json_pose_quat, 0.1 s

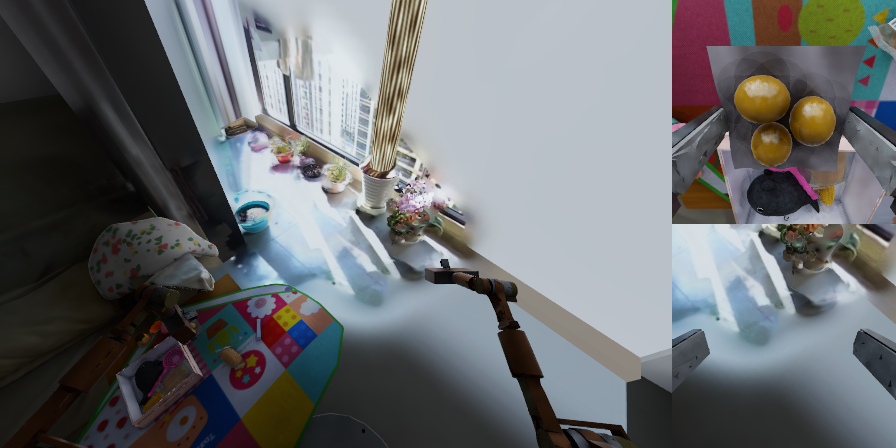R 684 -439 199, 67 -1 -74, -1 -100 1, 84. L 488 516 117, -1 0 -100, -69 -72 0, 63. Base. Camera 168 -1 995, 70 -3 -71, -2 -100 2
{"right": {"position": [0.684, -0.439, 0.199], "rotation": [0.003, 0.934, -0.001, 0.357], "gripper": 0.084}, "left": {"position": [0.488, 0.516, 0.117], "rotation": [0.001, 0.928, -0.372, -0.004], "gripper": 0.063}, "base": [0.000, 0.000, 0.000]}

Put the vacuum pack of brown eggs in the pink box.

{"right": {"rotation": [0.004, 0.934, -0.002, 0.357]}, "left": {"position": [0.489, 0.515, 0.118], "gripper": 0.059}, "base": [0.000, 0.000, 0.003]}
